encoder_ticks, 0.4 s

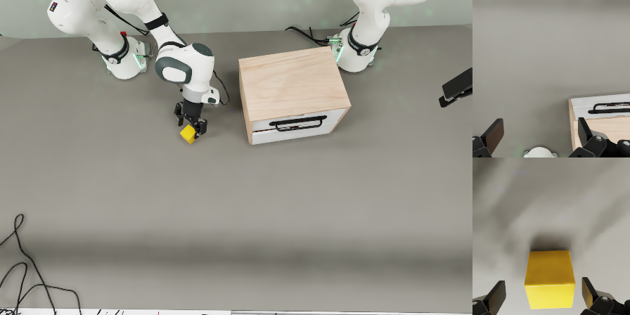R joints 63 18 -12 -136 -46 144 -47, 363 -199 35, 37 -31 -88, 65 76 1, 88. L joints -1 0 -4 -86 1 82 -9, 525 478 486, -8 2 -100, 5 -100 -3, 89. Camera 797 34 930, -34 -4 -94, 0 100 -4
2761,2258,1915,499,1522,3681,1517,88,2037,2048,1998,1068,2059,2976,1950,89

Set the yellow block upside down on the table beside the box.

2833,2323,1894,558,1455,3575,1616,49,2037,2048,1998,1068,2059,2976,1950,88
